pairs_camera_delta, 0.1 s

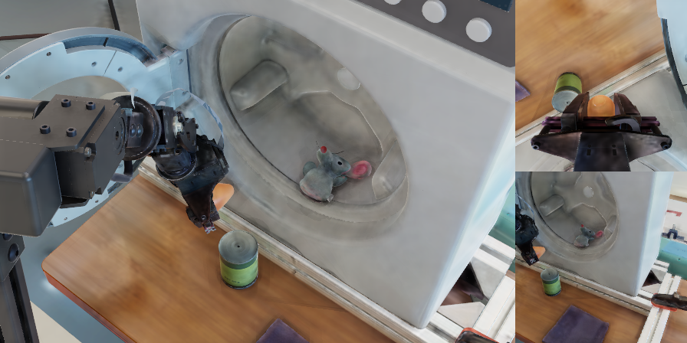R -63 33 724, 15 43 89, -39 -80 45, 33. Camera 684, 0 -63 -78

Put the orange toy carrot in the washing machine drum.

position x=+13 y=-14 z=-25 rotation rx=+2.9 ry=-2.2 rz=-7.7 grip=-21
